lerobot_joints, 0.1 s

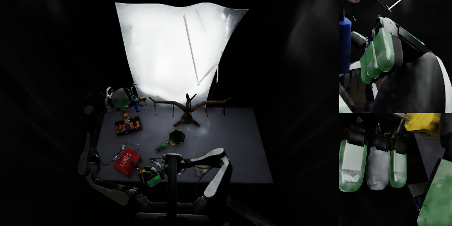R joints -42 -102 69 -94 40 -98, 212 193 41, 34 59 -73, 85 -52 -3, 35, tips 38 102 68, 42 42 74, 23 75 5, 37 73 -8, 46 76 -27. L joints -33 -50 96 104 -72 -19, 507 227 402, 19 -62 -76, 19 -73 65, 19, tips 22 -94 80, 22 -48 82, 17 -74 18, 35 -74 8, 51 -73 -3. Camera -157 2 1291, 56 2 -83, 4 -100 0
{"right_j1.pos": -41.9, "right_j2.pos": -102.1, "right_j3.pos": 68.8, "right_j4.pos": -94.2, "right_j5.pos": 39.6, "right_j6.pos": -98.3, "right_grip.pos": 36, "right_thumb_x.pos": 38.5, "right_thumb_y.pos": 102.4, "right_thumb_z.pos": 68.4, "right_index_x.pos": 42.4, "right_index_y.pos": 41.6, "right_index_z.pos": 74.2, "right_middle_x.pos": 23.4, "right_middle_y.pos": 74.9, "right_middle_z.pos": 4.8, "right_ring_x.pos": 36.8, "right_ring_y.pos": 73.3, "right_ring_z.pos": -8.0, "right_little_x.pos": 46.0, "right_little_y.pos": 76.0, "right_little_z.pos": -27.2, "left_j1.pos": -32.8, "left_j2.pos": -49.9, "left_j3.pos": 95.7, "left_j4.pos": 104.3, "left_j5.pos": -71.8, "left_j6.pos": -18.9, "left_grip.pos": 20, "left_thumb_x.pos": 22.2, "left_thumb_y.pos": -93.8, "left_thumb_z.pos": 80.2, "left_index_x.pos": 22.3, "left_index_y.pos": -47.7, "left_index_z.pos": 82.0, "left_middle_x.pos": 17.4, "left_middle_y.pos": -73.6, "left_middle_z.pos": 17.7, "left_ring_x.pos": 35.1, "left_ring_y.pos": -73.9, "left_ring_z.pos": 7.5, "left_little_x.pos": 50.8, "left_little_y.pos": -73.2, "left_little_z.pos": -3.1}

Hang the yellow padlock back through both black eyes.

{"right_j1.pos": -38.9, "right_j2.pos": -104.4, "right_j3.pos": 68.2, "right_j4.pos": -98.2, "right_j5.pos": 38.7, "right_j6.pos": -93.9, "right_grip.pos": 0, "right_thumb_x.pos": 38.5, "right_thumb_y.pos": 102.4, "right_thumb_z.pos": 68.4, "right_index_x.pos": 42.4, "right_index_y.pos": 41.6, "right_index_z.pos": 74.2, "right_middle_x.pos": 23.4, "right_middle_y.pos": 74.9, "right_middle_z.pos": 4.8, "right_ring_x.pos": 36.8, "right_ring_y.pos": 73.3, "right_ring_z.pos": -8.0, "right_little_x.pos": 46.0, "right_little_y.pos": 76.0, "right_little_z.pos": -27.2, "left_j1.pos": -32.8, "left_j2.pos": -49.9, "left_j3.pos": 95.7, "left_j4.pos": 104.3, "left_j5.pos": -71.8, "left_j6.pos": -18.9, "left_grip.pos": 0, "left_thumb_x.pos": 22.2, "left_thumb_y.pos": -94.2, "left_thumb_z.pos": 80.2, "left_index_x.pos": 22.3, "left_index_y.pos": -47.4, "left_index_z.pos": 82.1, "left_middle_x.pos": 17.4, "left_middle_y.pos": -73.6, "left_middle_z.pos": 17.7, "left_ring_x.pos": 35.1, "left_ring_y.pos": -73.9, "left_ring_z.pos": 7.5, "left_little_x.pos": 50.8, "left_little_y.pos": -73.2, "left_little_z.pos": -3.1}
